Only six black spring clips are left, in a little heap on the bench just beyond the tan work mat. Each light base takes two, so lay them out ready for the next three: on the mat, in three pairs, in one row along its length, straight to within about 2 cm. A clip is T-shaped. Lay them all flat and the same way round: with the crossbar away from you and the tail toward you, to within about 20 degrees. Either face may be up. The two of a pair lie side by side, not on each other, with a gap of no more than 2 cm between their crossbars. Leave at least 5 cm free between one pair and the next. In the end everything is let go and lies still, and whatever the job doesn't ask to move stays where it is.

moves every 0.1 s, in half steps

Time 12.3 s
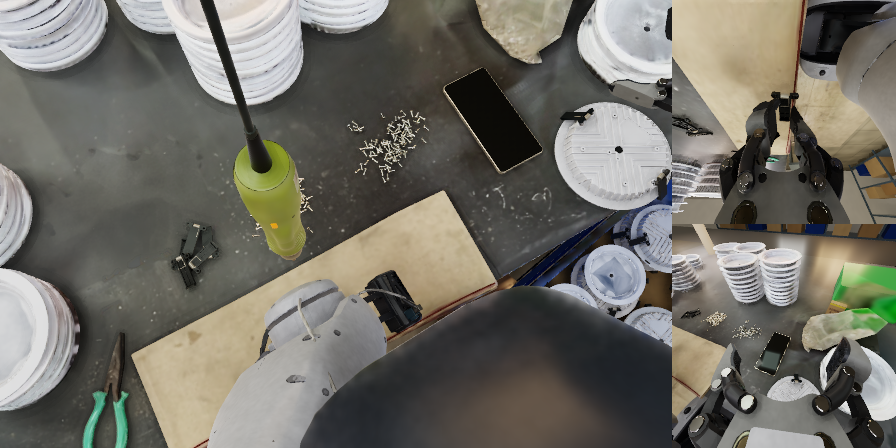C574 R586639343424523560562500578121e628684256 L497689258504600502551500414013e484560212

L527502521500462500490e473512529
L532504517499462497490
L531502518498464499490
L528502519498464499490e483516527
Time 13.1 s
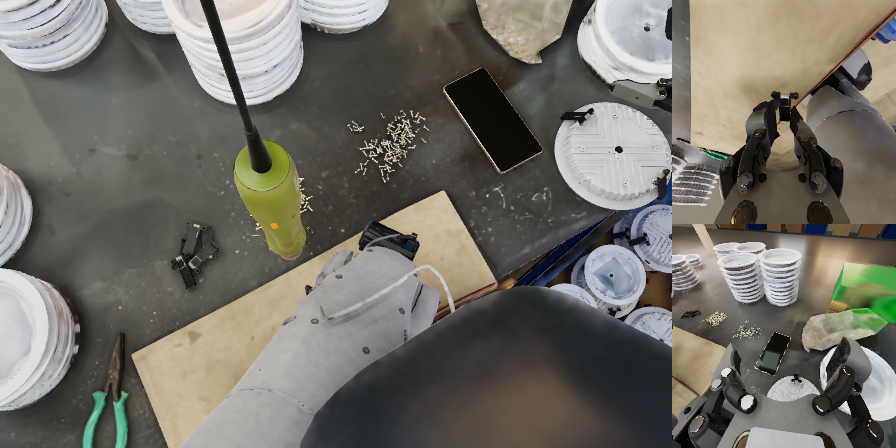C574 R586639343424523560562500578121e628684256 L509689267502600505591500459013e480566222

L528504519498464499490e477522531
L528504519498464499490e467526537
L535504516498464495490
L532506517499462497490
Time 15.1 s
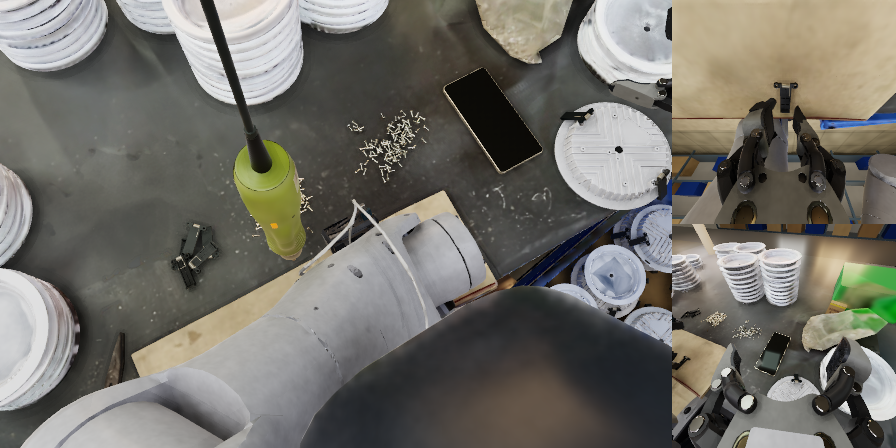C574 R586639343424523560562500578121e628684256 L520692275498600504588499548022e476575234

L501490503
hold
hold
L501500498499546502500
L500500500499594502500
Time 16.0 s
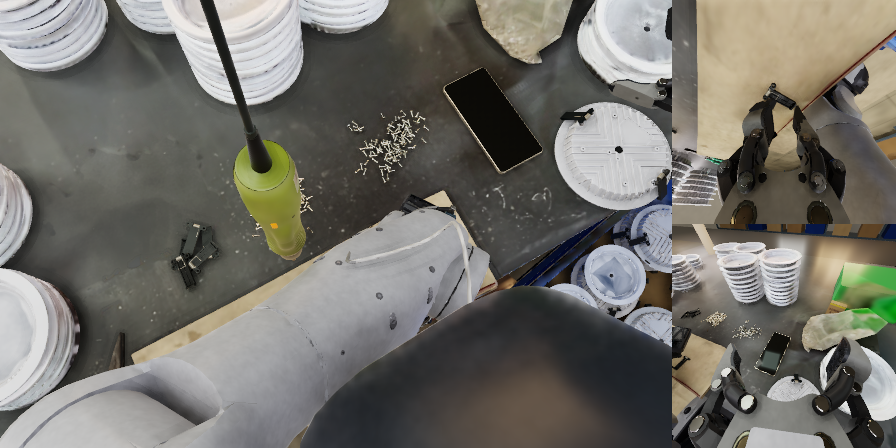C574 R586639343424523560562500578121e628684256 L519691276502600504584501446022e472578235

L505500498497604496500
L504500497498606499500
L499500502500606500500e469526516
L502500501500606500500e457538522
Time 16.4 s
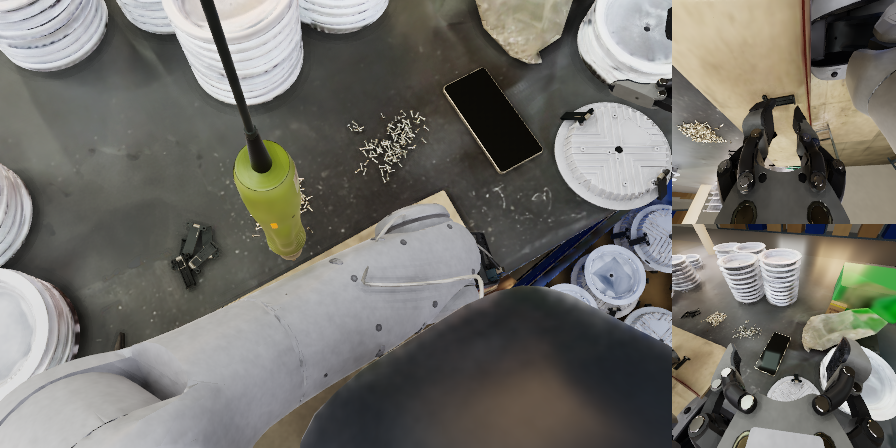C574 R586639343424523560562500578121e628684256 L519691277503600501517500402022e467581238

L506502497497604496500
L508502497497604496500
L477500483499568497500
L454500467499532497500e422522489
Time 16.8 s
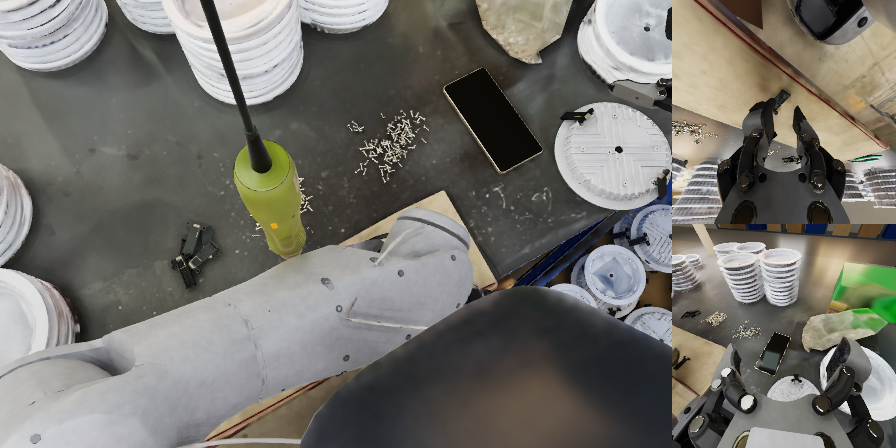C574 R586639343424523560562500578121e628684256 L517691275503600498458500409022e458587239

L449500464498518499500e427518484
L452500463498516499500
L443498463498518499500
L438498463498520499500
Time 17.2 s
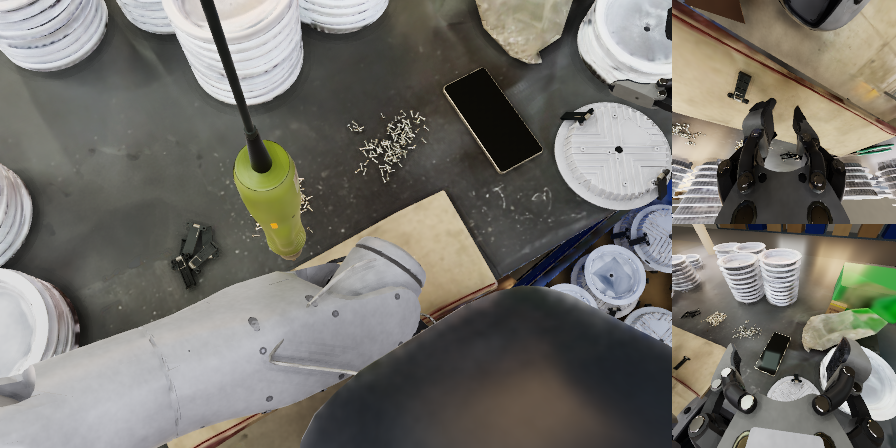C574 R586639343424523560562500578121e628684256 L505690268503600498446500416022e444589235

L463500476498512499500
L460500481498510499500
L442498481498516499500
L432498480499518497500
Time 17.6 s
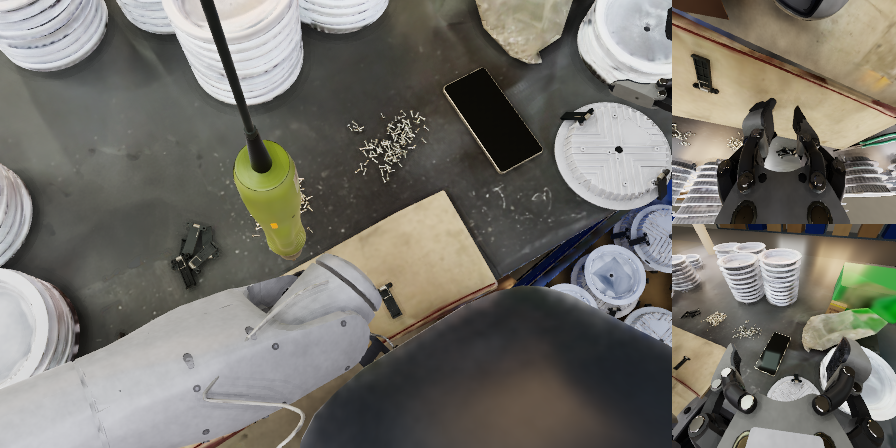C574 R586639343424523560562500578121e628684256 L495690264503600497436500423022e434591228

L462500487499510497500
L449498498500510504500e514444464
L437498503499518502500e512446459
L418496506501518503500
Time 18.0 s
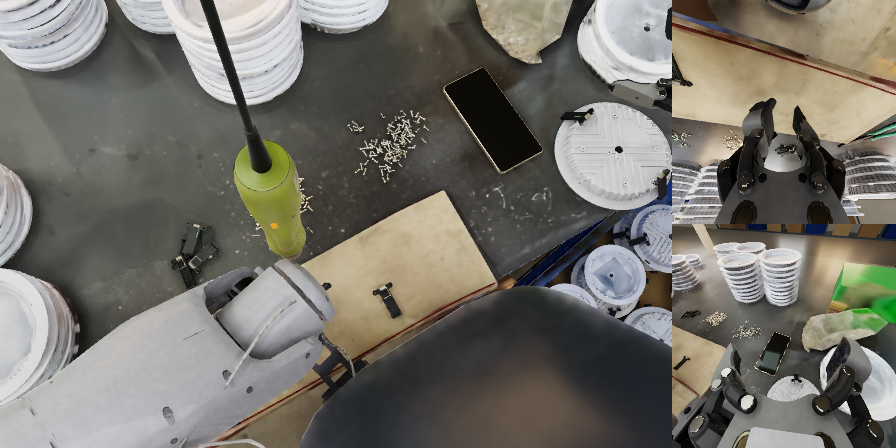C574 R586639343424523560562500578121e628684256 L486690264503600496429500430022e434583221

L449498503499508502500
L458498512497508501500e497492485
L447496528500518500500e494496486
L431496536502518501500
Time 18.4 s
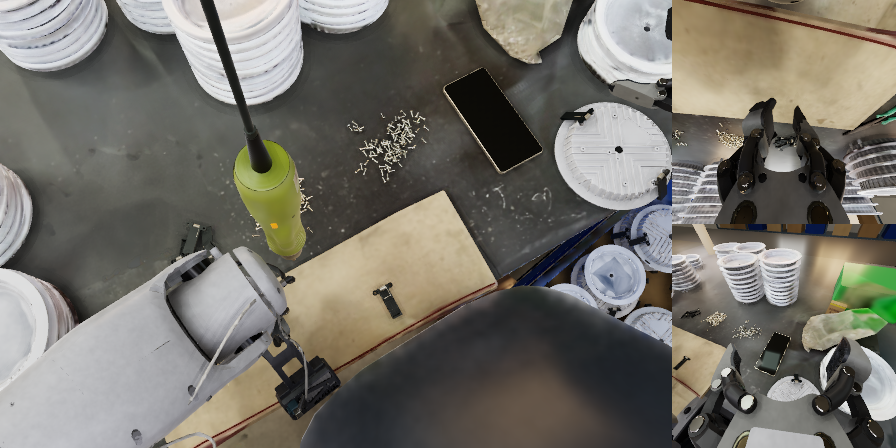C574 R586639343424523560562500578121e628684256 L475689267502600496421499438022e431582216

L460500520500508500500
L467500528498510499500
L458500541498520499500e536474514
L455500542501516503500e543468513
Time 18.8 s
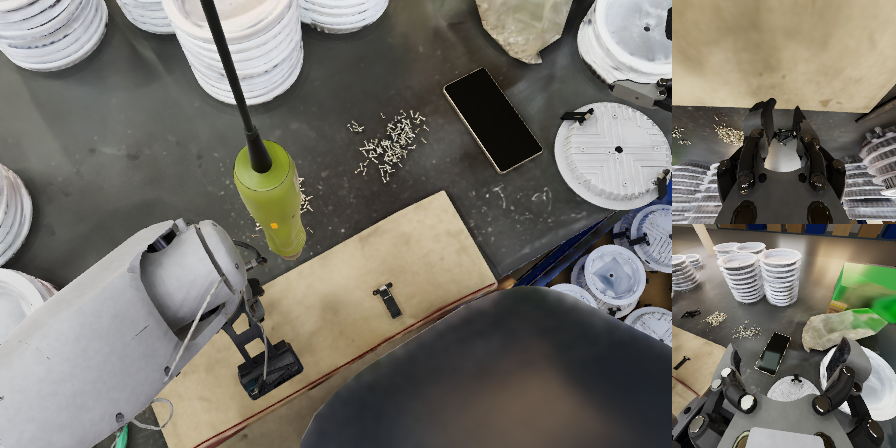C574 R586639343424523560562500578121e628684256 L466689275503600496414501449022e433581217

L453496543500518504500
L457498552499526502500
L460500556499526502500
L469502551499526502500
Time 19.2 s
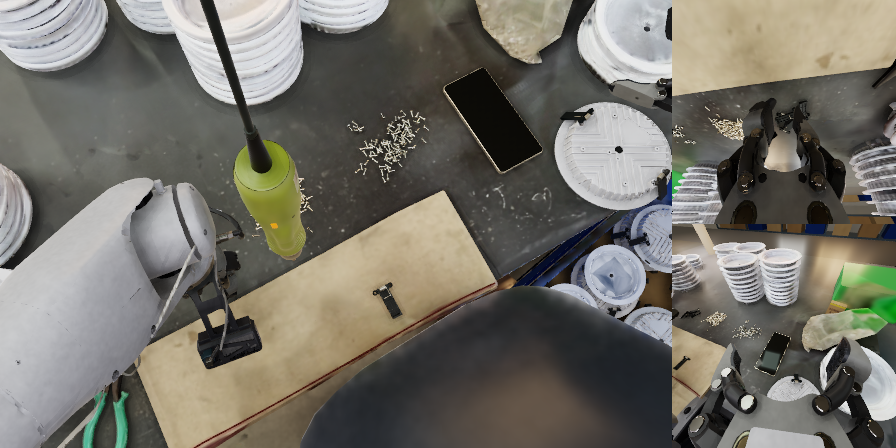C574 R586639343424523560562500578121e628684256 L458688285501600496406500467022e438580221

L473500547500528500500
L476500542500528500500
L476502537499528502500
L481502533499528502500
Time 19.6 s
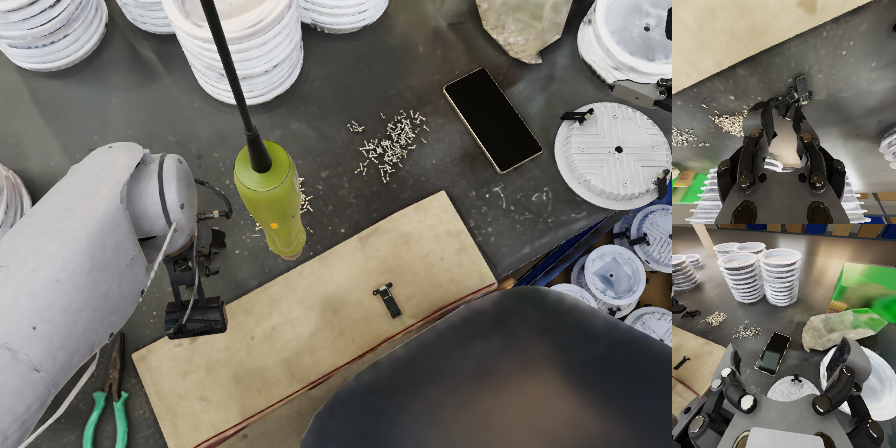C574 R586639343424523560562500578121e628684256 L454688294500600496401499488022e440582226

L488502519500516500500
L490502515500516500500
L489502517498522499500
L490502515499514502500
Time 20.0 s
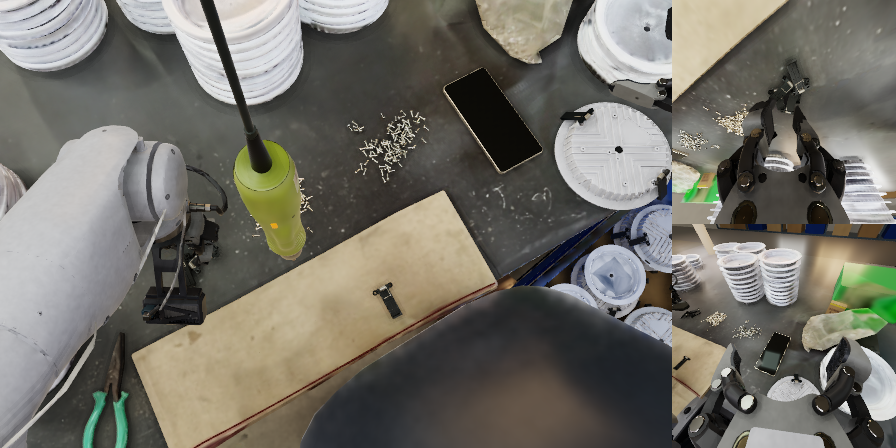C574 R586639343424523560562500578121e628684256 L452688297500600496400500501022e440584228

L493502512499514502500
L494502511498518499500
L493502510500516500500
L496502507500510500500
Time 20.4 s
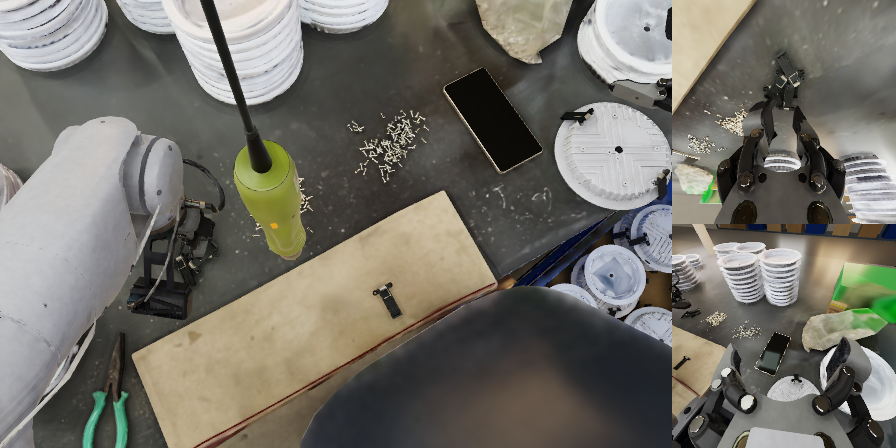C574 R586639343424523560562500578121e628684256 L450688299499600496401499513022e441586229

L496502507500512500500
L495502509500516500500
L495502509497518501500
L496502507497512501500
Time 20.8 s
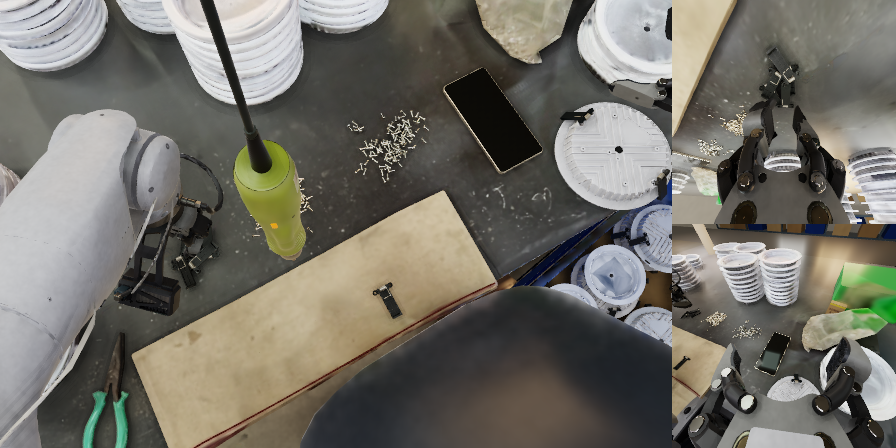C574 R586639343424523560562500578121e628684256 L449688301498600496403499524022e441587230

L498502504
hold
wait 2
L500520496
L499538493
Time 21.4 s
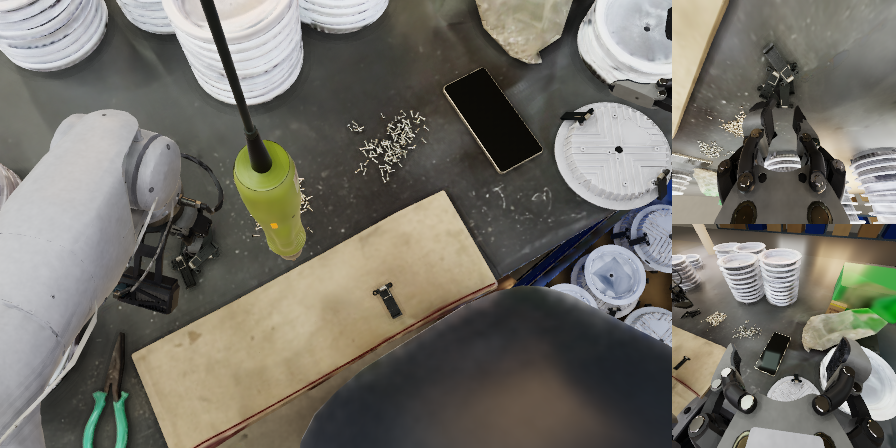C574 R586639343424523560562500578121e628684256 L449690301498600496403499525022e441588231

L499542493
L500534496
L501524498
L498518499
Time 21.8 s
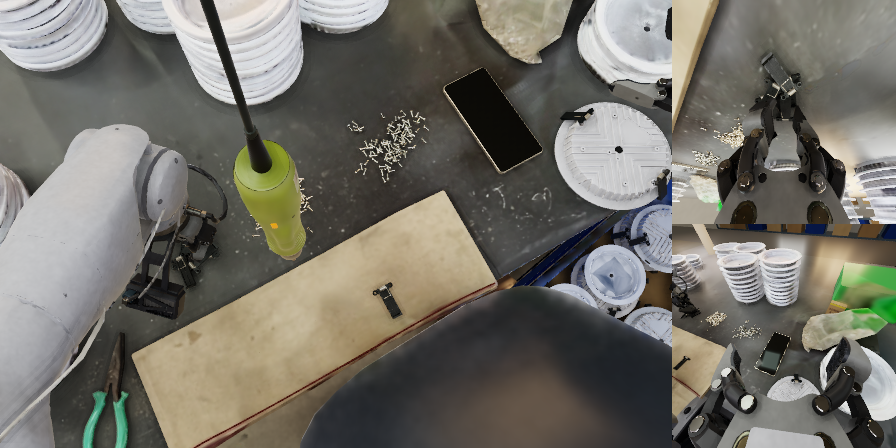C574 R586639343424523560562500578121e628684256 L449696300498600495403500525022e440590233

L498514499
L498510499
L500506500502498501478
L500504500502498501478
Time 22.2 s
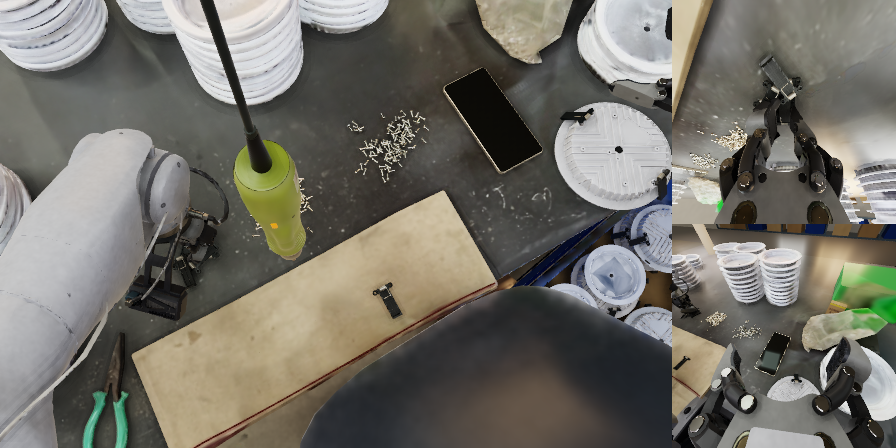C574 R586639343424523560562500578121e628684256 L449698301498600496403499525013e440591233

L498502499500500500488
L498500499500500500488
L498500499500500500488
L501494507
L503488515
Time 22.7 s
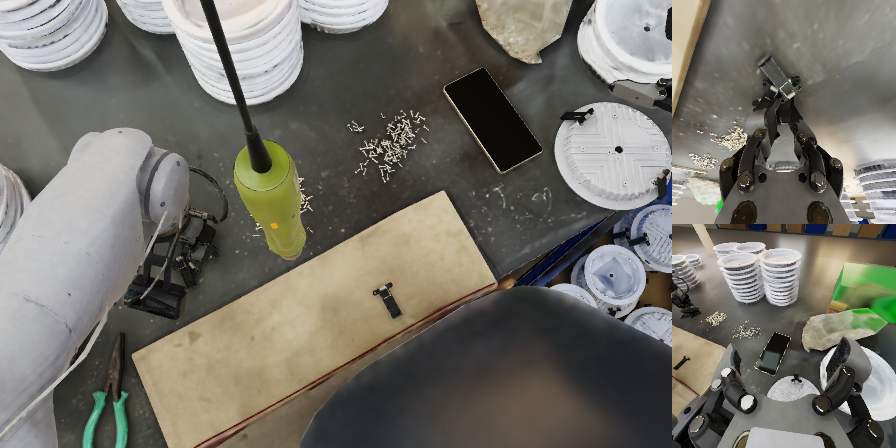C574 R586639343424523560562500578121e628684256 L449697301498600496403499525013e440591233

L505472516
L507462513
L503446506
L501436498
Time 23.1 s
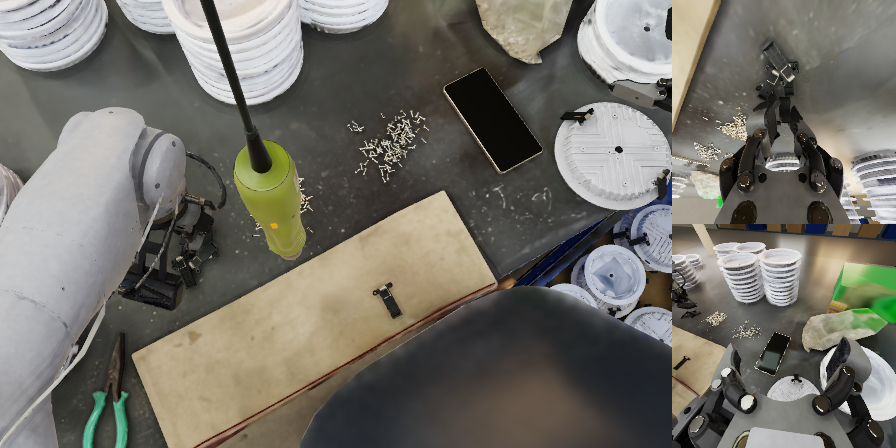C574 R586639343424523560562500578121e628684256 L450691303498600495403499525013e442589233

L501458498
L502484501
hold
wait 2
L514500473500492500490
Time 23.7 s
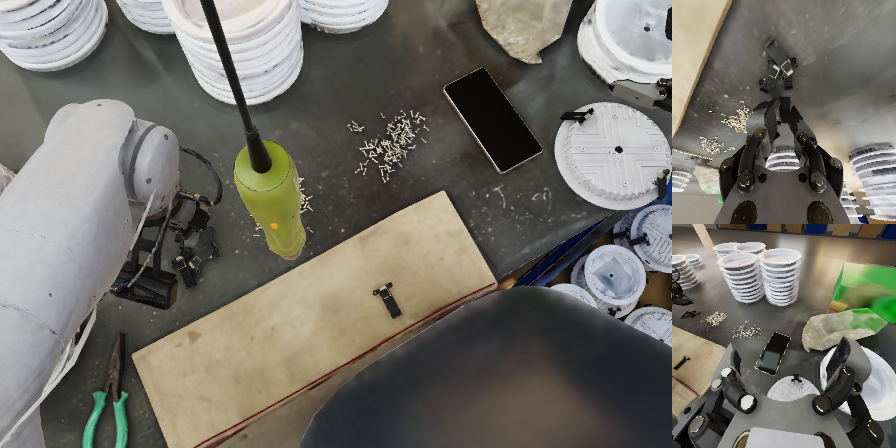C574 R586639343424523560562500578121e628684256 L450686301498600496403499523013e441586230

L526500446500486500490
L525500443498488499490
L523500442500488500490
L526502437500486500490
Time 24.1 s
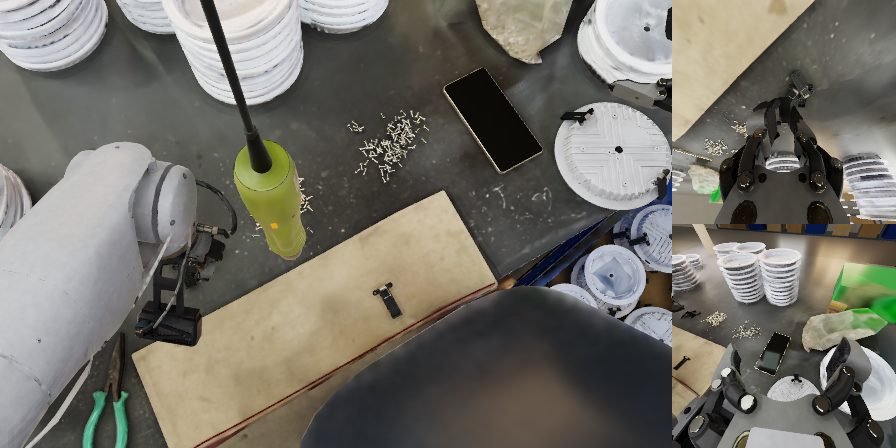C574 R586639343424523560562500578121e628684256 L455686290499600495401499513013e440580223

L529502432500486500490
L517500459500490500490
L521500459500492500490
L530500448502486501490
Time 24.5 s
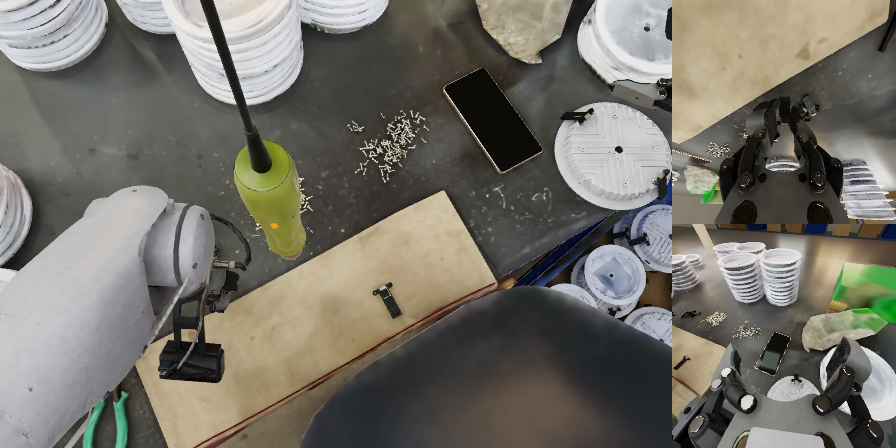C574 R586639343424523560562500578121e628684256 L460686279499600495400499504013e439576218

L538500436500486500490
L523500460500492500490
L528500465500492500490
L539502455500488500490
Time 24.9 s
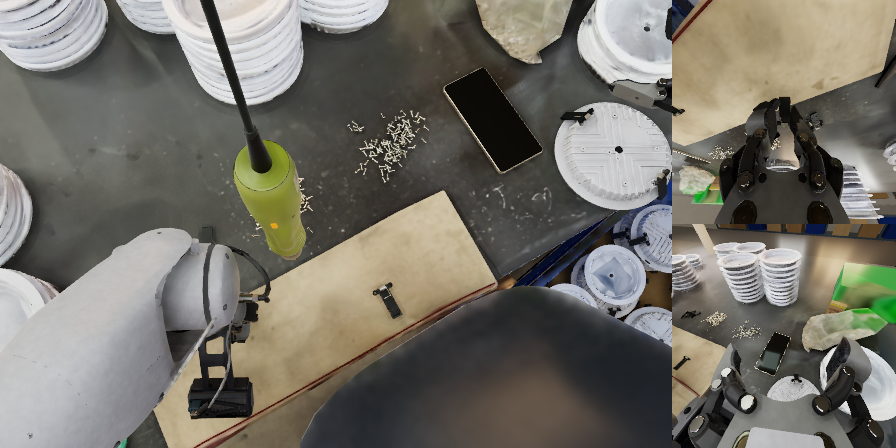C574 R586639343424523560562500578121e628684256 L467687270500600495400499495013e438574213

L548502444500488500490e490498481
L529500466500492500490e489502487
L540500476501492498490
L554502474502486501490
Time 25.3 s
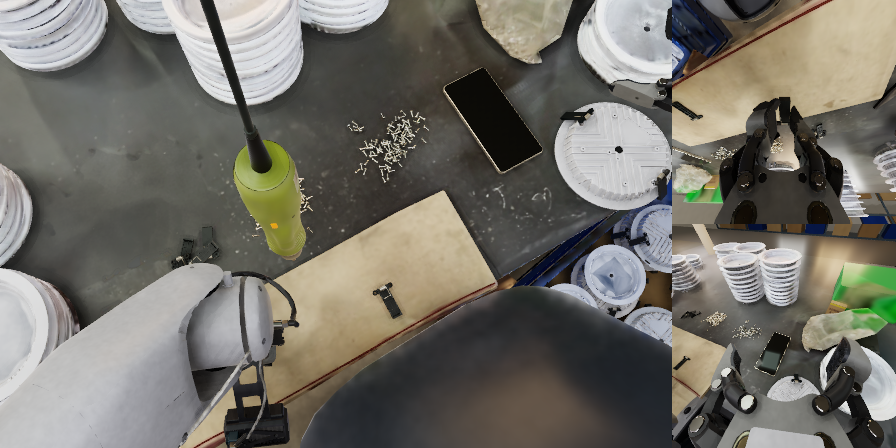C574 R586639343424523560562500578121e628684256 L475687263500600496401500486013e437574211

L568504466500488500490
L542504479
L543504500498494499490
L557504516500486500490e554488540
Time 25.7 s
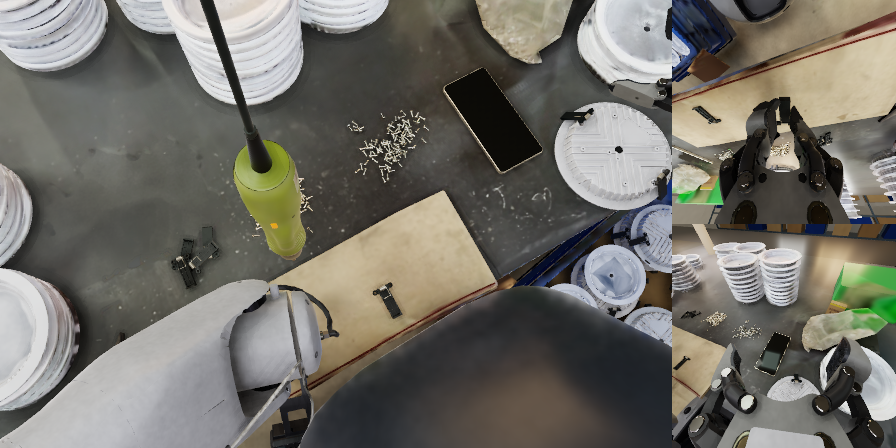C574 R586639343424523560562500578121e628684256 L486687260501600495402500478013e440574215

L570504521500486500490e572484544
L540500514501494503490
L539500520501492503490
L551502531501486503490e565492532
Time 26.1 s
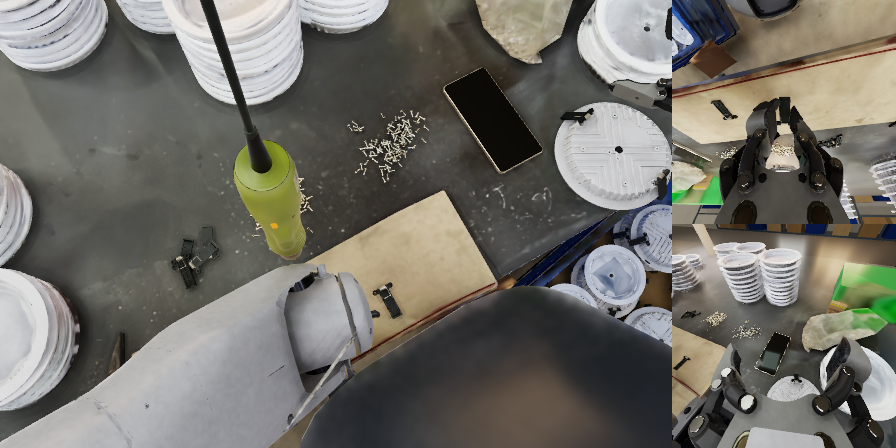C574 R586639343424523560562500578121e628684256 L497688263502600495405500470013e451572222

L564504538500488500490e582492534
L537502528502492501490
L538506527502490501490
L547512527502484501490e565502523
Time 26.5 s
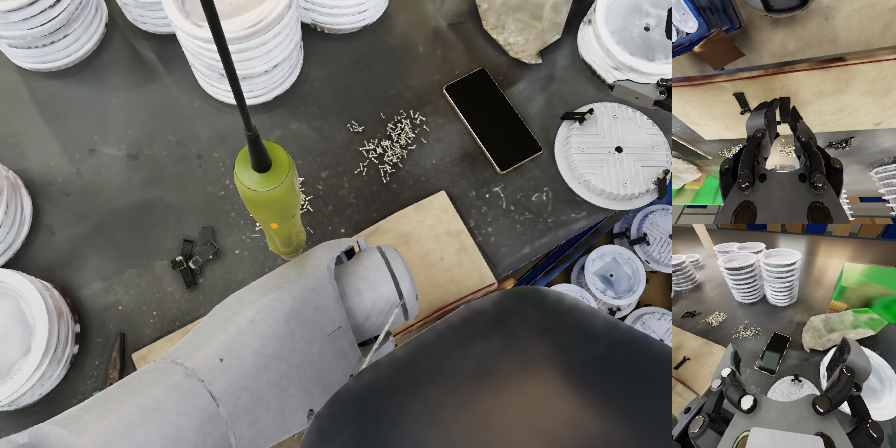C574 R586639343424523560562500578121e628684256 L507689269502600495408500461013e462572227

L543512525502488501490e568500517
L519516519501488503490
L513524514501486503490
L506524505499492502490
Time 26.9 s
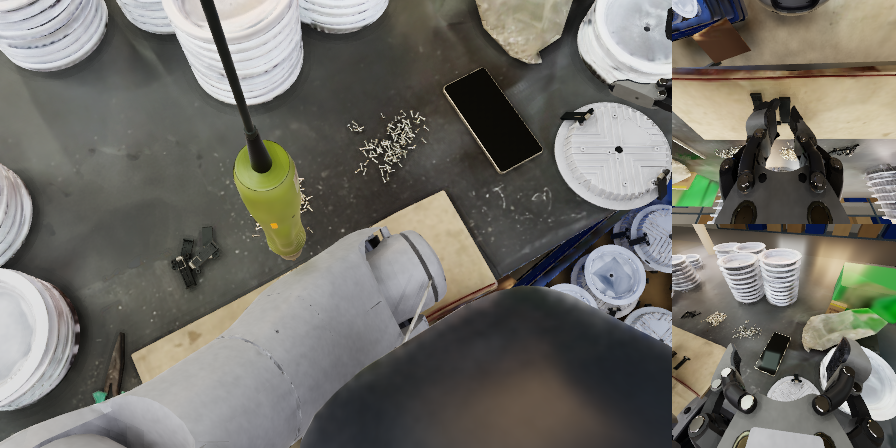C574 R586639343424523560562500578121e628684256 L512692272502600496412500453013e471572230

L500520500
L497512501500500500514
L500508500500500500509e512498499
L500482500500500500506e509486487
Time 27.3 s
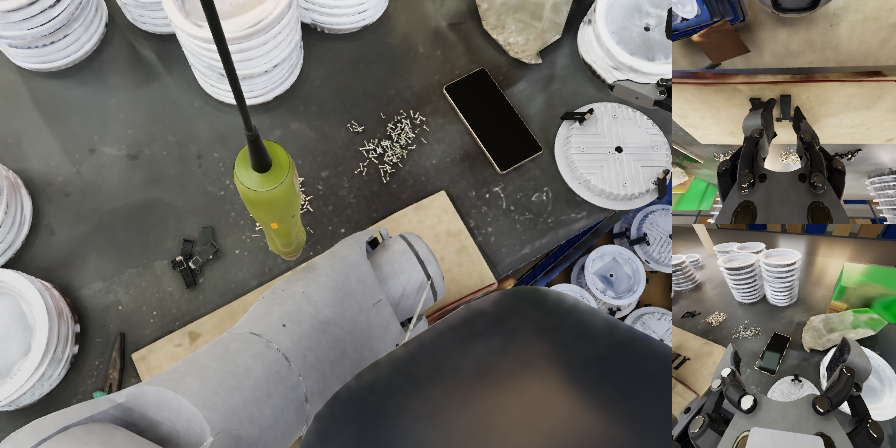C574 R586639343424523560562500578121e628684256 L512694272503600495412500453021e472573231

L497458501
L497468505
L500490504
hold
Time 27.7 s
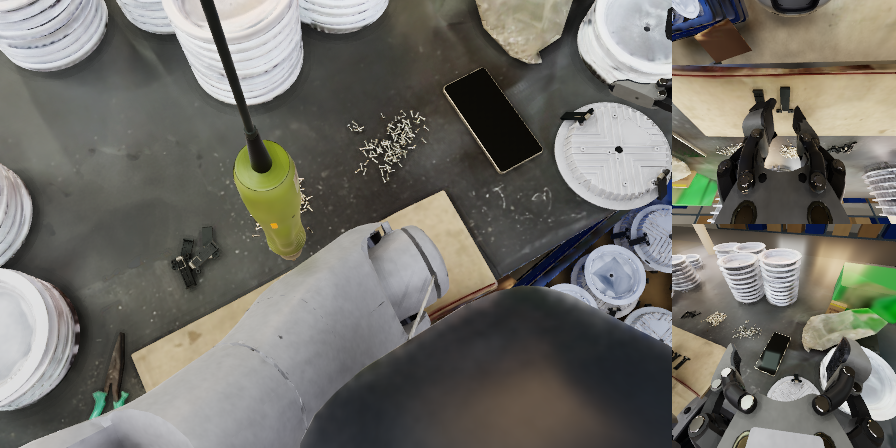C574 R586639343424523560562500578121e628684256 L512689272502600495412500453021e472570228

hold
L473500483501496503500
L450500467501492503500
L451500468500490500500
L449500473500490500500
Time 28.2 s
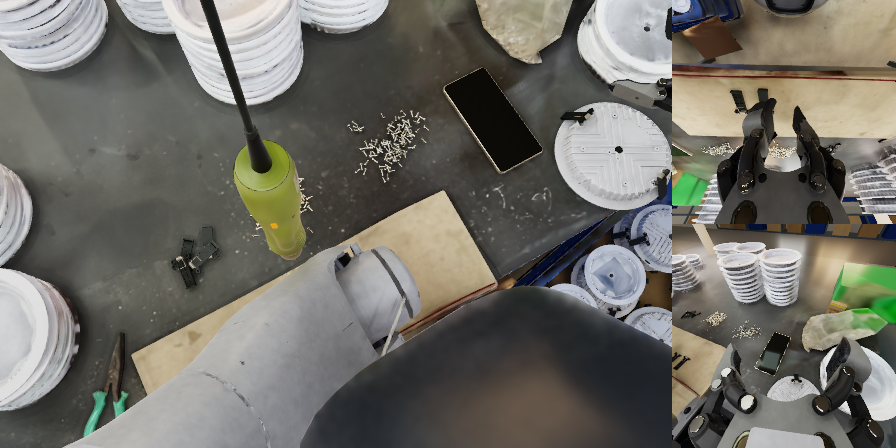C574 R586639343424523560562500578121e628684256 L504689267502600496414500448021e467568224

L438498472500490500500e477480466
L433498472500490500500e476482465
L431500482501490503500
L429500490502490501500
